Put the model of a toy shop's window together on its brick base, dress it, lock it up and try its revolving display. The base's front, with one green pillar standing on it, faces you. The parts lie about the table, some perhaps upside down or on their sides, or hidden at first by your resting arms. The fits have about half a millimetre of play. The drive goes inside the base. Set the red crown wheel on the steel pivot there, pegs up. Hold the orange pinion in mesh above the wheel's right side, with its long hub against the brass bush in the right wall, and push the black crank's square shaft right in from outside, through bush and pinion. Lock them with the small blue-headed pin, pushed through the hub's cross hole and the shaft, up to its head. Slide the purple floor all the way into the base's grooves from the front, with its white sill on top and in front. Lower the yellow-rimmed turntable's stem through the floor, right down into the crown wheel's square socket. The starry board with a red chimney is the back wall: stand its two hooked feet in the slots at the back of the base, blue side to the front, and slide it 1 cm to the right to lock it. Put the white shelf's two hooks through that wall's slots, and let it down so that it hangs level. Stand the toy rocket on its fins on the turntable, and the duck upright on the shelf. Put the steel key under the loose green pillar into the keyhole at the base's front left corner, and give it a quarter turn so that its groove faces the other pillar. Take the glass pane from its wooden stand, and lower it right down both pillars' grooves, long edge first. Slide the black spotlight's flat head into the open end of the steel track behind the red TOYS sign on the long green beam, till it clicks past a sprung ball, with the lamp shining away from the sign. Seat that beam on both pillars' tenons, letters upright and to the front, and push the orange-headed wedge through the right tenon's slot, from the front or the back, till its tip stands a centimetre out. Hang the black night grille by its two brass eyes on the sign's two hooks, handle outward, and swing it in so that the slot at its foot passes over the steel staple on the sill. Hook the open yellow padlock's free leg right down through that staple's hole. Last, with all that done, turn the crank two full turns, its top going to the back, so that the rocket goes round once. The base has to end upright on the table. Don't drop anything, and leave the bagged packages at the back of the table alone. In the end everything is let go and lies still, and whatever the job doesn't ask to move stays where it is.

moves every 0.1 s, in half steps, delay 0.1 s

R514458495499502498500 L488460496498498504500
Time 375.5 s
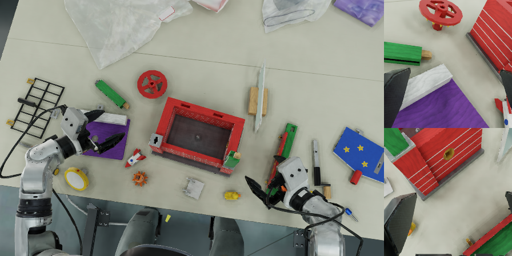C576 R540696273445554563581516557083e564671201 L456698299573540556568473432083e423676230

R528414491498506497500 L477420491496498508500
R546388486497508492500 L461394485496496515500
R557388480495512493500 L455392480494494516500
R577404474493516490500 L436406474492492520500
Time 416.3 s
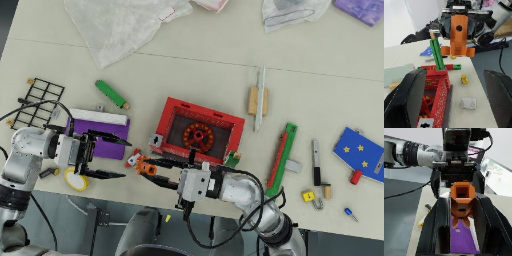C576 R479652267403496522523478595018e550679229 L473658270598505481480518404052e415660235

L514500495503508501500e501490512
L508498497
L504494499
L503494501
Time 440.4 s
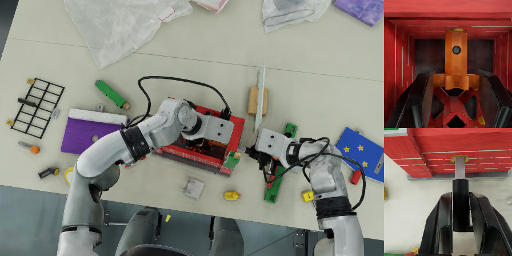C576 R536701282435574518529503596015e566658228 L514703289547587487472501404036e458656268

R483500507
R485498506
R488498503
R486498505
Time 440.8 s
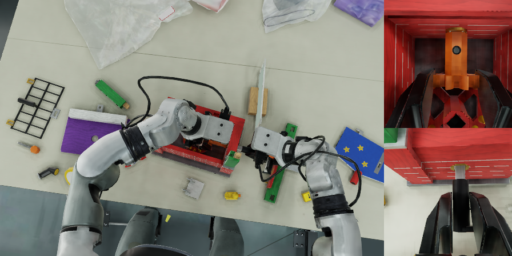C576 R534701283434573517529503596015e566658229 L514703289547587487472501404036e458656268

R486498505
R485498506
R485500506
R485500506
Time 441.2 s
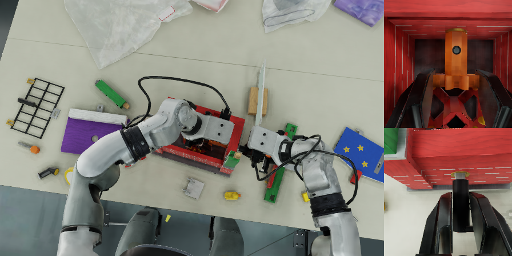C576 R532701283434573517528503596015e566659230 L514703289547587487472501404036e458656268

R492500503
hold
hold
hold
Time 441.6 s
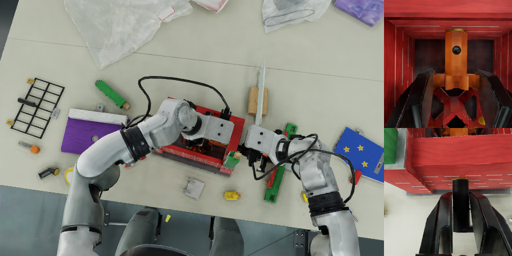C576 R531701283434573517528503596015e565659230 L514703289547587487472501404036e458656268

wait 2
R498500501501498502514 L500500500500500500514
R500500500500498500510 L500500500500500500508
R506500501500500500505
R509500499
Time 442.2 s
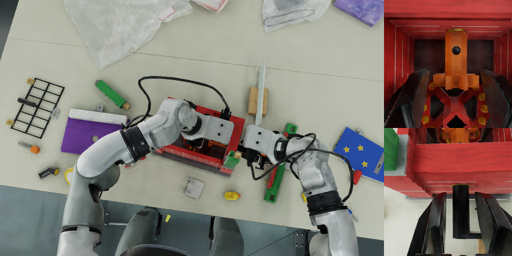C576 R530701284434573517527502596025e565659231 L514703289547587487472501404045e458656268

R509502499
R504500499
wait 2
R514488495 L500482500
R524474493 L500466500
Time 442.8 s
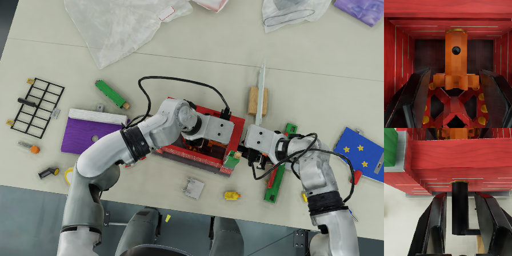C576 R532700284434573517528502596025e566658230 L514702289547587487471502404045e458655268

R536466492 L497452499
R536462490 L496450498
R538468488499504498500 L492446498
R537474487496510491500 L488442501
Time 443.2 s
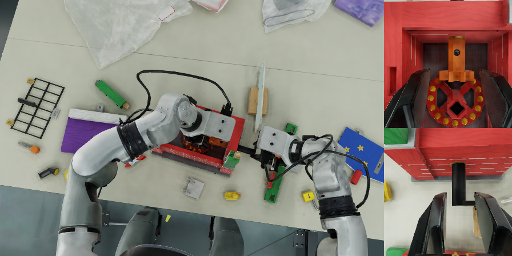C576 R539695282436574518529502596025e568655227 L514693289547587488471503404045e457651269

R544482475491516487500 L482446498498496497500
R554486463489520483500 L479452495498496494500
R564490456489522483500 L472458488498494489500
R563492454490520485500 L470462481497492488500
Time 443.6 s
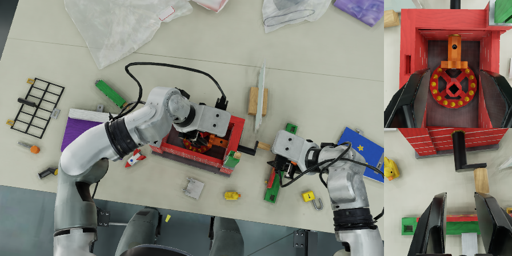C576 R549693275446582519539504592025e571650222 L510684289549586489473503404045e452647269

R551494465493514490500 L475470481497492488500
R551494465494512492500 L467470477497492485500
R557496463494512492500 L454464476498490482500
R568496458494516487500 L440458473498486479500
